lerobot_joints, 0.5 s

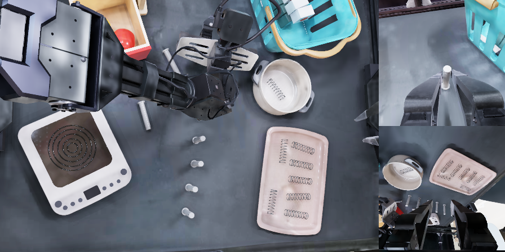R joints 15 -42 50 2 53 -2, -71 -239 175, -14 45 -88, -96 -29 0, 32. L joints -3 37 7 74 67 -129, 162 -13 50, 88 -16 -44, -18 -98 -1, 10. Camera -120 202 715, 10 -22 -97, -3 -97 22
{"right_j1.pos": 14.8, "right_j2.pos": -42.1, "right_j3.pos": 50.2, "right_j4.pos": 1.9, "right_j5.pos": 52.6, "right_j6.pos": -2.4, "right_grip.pos": 53, "left_j1.pos": -3.2, "left_j2.pos": 37.4, "left_j3.pos": 7.2, "left_j4.pos": 74.2, "left_j5.pos": 66.8, "left_j6.pos": -129.4, "left_grip.pos": 17}

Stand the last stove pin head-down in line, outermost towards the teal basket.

{"right_j1.pos": 14.8, "right_j2.pos": -42.1, "right_j3.pos": 50.2, "right_j4.pos": 1.9, "right_j5.pos": 52.6, "right_j6.pos": -2.4, "right_grip.pos": 53, "left_j1.pos": -3.2, "left_j2.pos": 36.7, "left_j3.pos": 7.1, "left_j4.pos": 74.5, "left_j5.pos": 66.8, "left_j6.pos": -129.6, "left_grip.pos": 0}
